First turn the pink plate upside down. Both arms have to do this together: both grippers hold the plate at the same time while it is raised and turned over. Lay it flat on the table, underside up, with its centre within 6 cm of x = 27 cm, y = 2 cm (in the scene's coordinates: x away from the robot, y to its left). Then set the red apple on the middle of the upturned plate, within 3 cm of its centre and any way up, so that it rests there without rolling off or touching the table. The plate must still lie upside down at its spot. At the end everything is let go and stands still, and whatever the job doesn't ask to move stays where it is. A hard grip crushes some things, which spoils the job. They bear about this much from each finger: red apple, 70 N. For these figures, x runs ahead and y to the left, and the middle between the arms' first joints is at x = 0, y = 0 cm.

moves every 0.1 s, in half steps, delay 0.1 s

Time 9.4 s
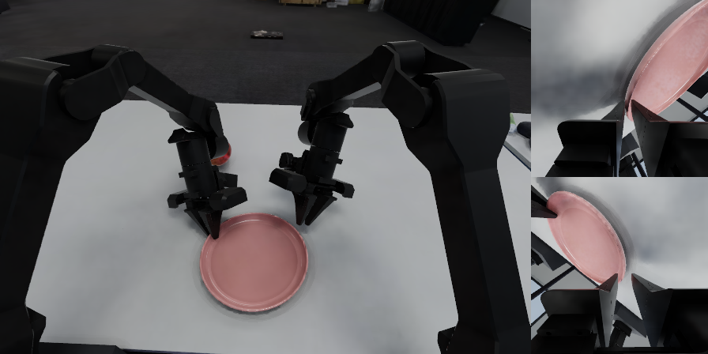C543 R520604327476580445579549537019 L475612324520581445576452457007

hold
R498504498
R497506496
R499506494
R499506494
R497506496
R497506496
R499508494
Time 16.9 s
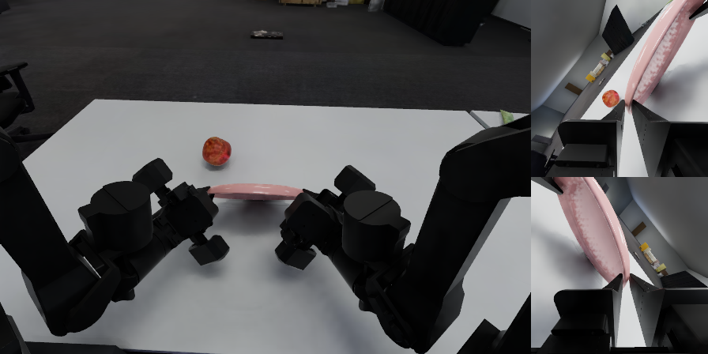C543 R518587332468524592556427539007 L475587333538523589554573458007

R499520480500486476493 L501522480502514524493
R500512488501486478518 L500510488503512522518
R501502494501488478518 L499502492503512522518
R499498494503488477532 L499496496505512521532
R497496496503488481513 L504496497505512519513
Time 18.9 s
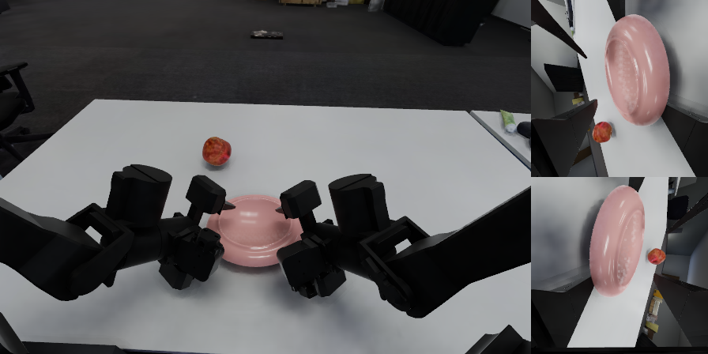C543 R511601322449560562463420547085 L482601323556560558460580456086

R493518495496488488500 L505516495496512511500
R498510498499494494500 L504510497499506504500
hold
hold
hold
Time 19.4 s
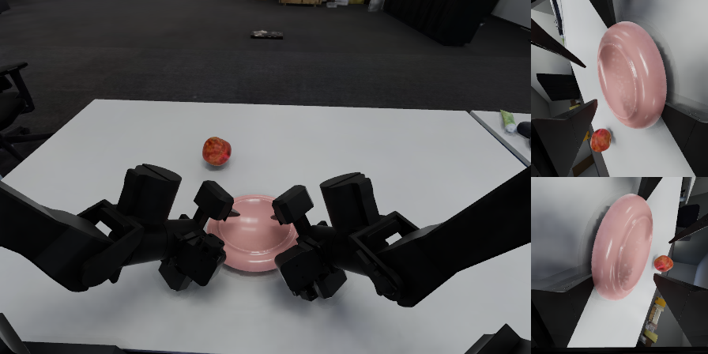C543 R510604321449564557455424547085 L483604322555564553453577457086

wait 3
R504498497 L495500497
R509498493 L489500494
R514502488 L484500490
R518502487 L482498489
R522500484 L478498487
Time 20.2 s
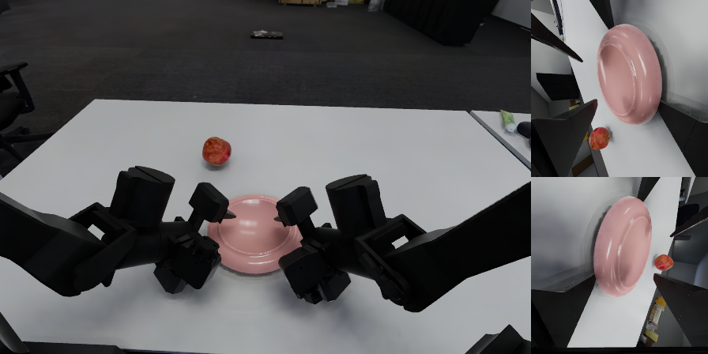C543 R512604320449564557456423547085 L480604321555564553453577457086

R522496482 L475496486
R516488485 L482484489491492497500
R509482493496500501500 L489474492483486495500
R507476495 L490462502476474490500
R510470496494502501500 L487458508472466486500
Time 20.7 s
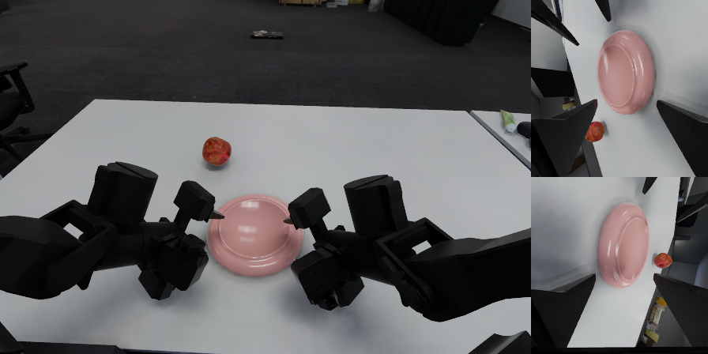C543 R515601317449565556456424548085 L476600318554567552458574448086

R514470496494504501500 L486462516469462485500
R516472496494506501500 L487468522469460485500
R517474495494506503500 L489472534471460484500
R522476497494508503500 L490476540472458486500
R524480496496508501500 L489482548474458488500
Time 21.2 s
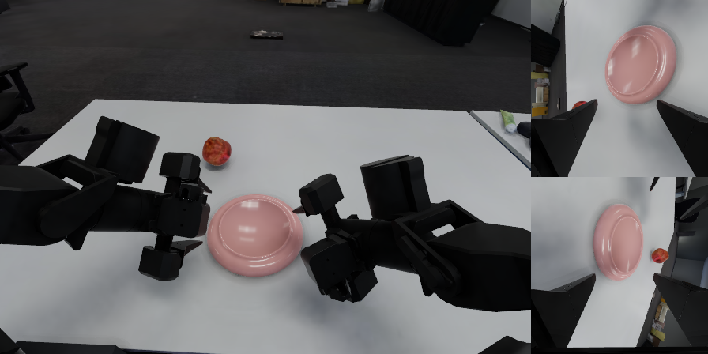C543 R519594316450567556460425553085 L473592323544574551489561421086

R524480498496508501500 L494486550474458486500
R526480498494510503500 L491490556474456486500
R526482498494510503500 L493492560476456488500
R528484498496512503500 L494494564476456488500
R528482500496512503500 L494496566478456487500
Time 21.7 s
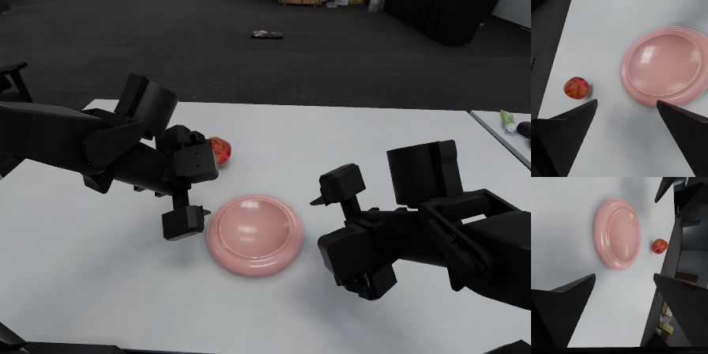C543 R526589315454568557466427559085 L472589337534581548527541413086

R530484499494512503500 L493498570478456487500
R530484497494514503500 L493500572478454487500
R532486497496514503500 L493500574480454489500
R532486499496514503500 L495500574480454489500
R532484499494514503500 L493500574480454489500
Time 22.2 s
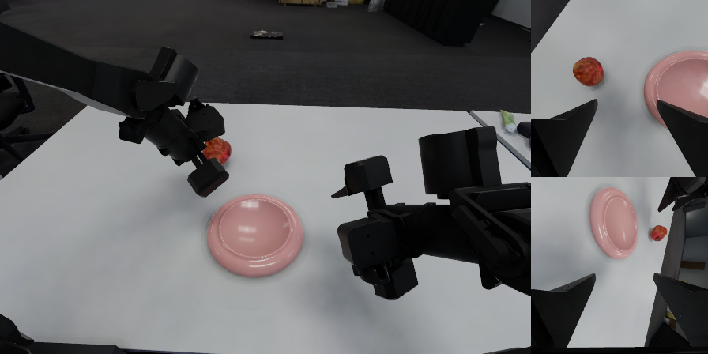C543 R533585315460569560475429565085 L470589354523587544563521425086

R530482499494514503500 L493498574480454489500
R530482499496514503500 L493498572480452489500
R530484497496514503500 L493496570482452491500
R526484498497514505500 L493494558485458492500
R522484499497512505500 L493494548487464494500
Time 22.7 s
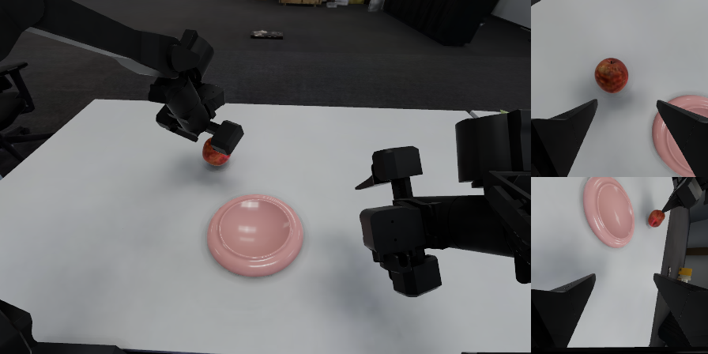C543 R541581315466570562485431571085 L469589372514592537589505454086

R516488500498508502500 L495494535491472495500
R512490498498504502500 L496494527495478497500
R506496499 L498496512498490498500
hold
hold
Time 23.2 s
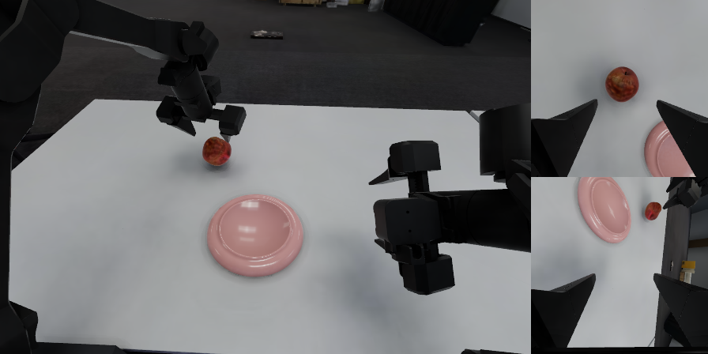C543 R544578315467571563491431572085 L468588378510594533596500472086

hold
hold
L499510506
L498516512
L499530518
L499536522
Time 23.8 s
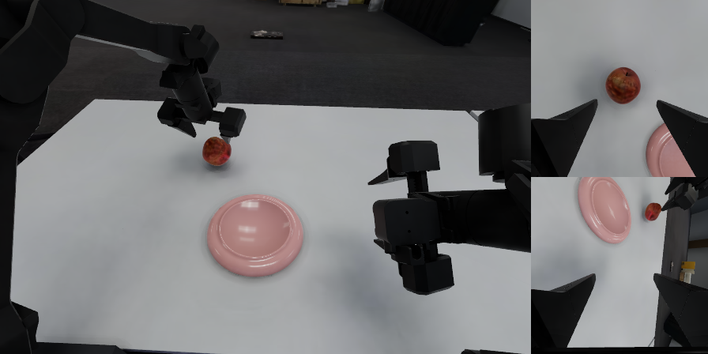C543 R544578315467571563491431572085 L468591380509594533596500472086

L501542522
L503544520
L505542517
L507542517
L506538515
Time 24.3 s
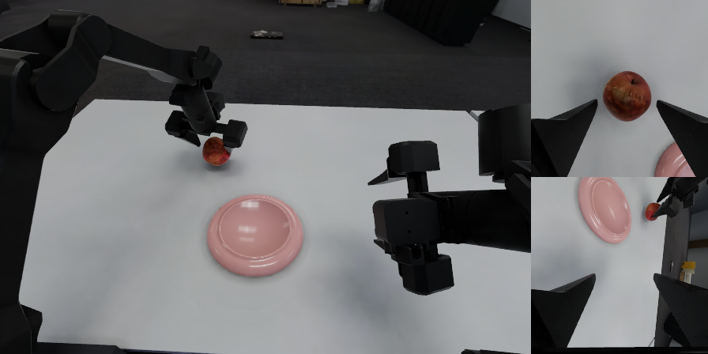C543 R544578315467571563491432572085 L468601384509594533596500472086

L504532514
L504522510
L501518508
L501508506500500500495
L500502502500500500495
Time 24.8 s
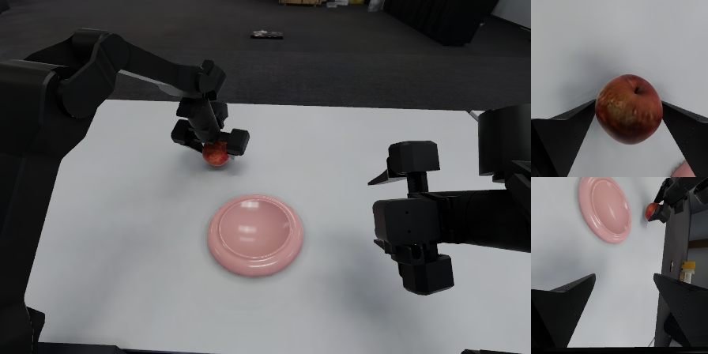C543 R544578315467571563491432572085 L469608387509594533596500472084

L500500500500500500490
L500500500500500500490
L500498502500500500490
L500500500500500500490
L500498500500500500490
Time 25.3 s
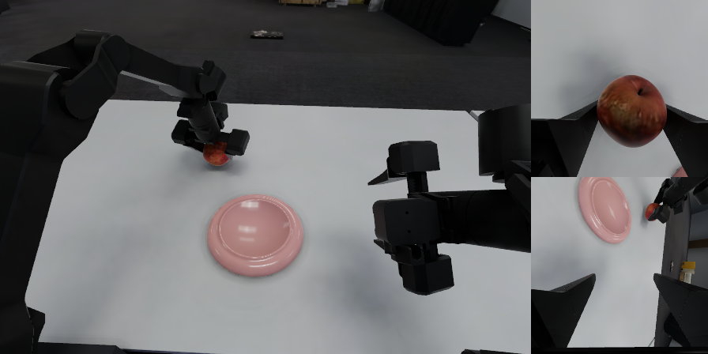C543 R544578315467571563491432572085 L469608387509594533596501472070

L500500500500500500490
L500498502500500500490
L500498500500500500490
L500500500500500500495
L500502500500500500495
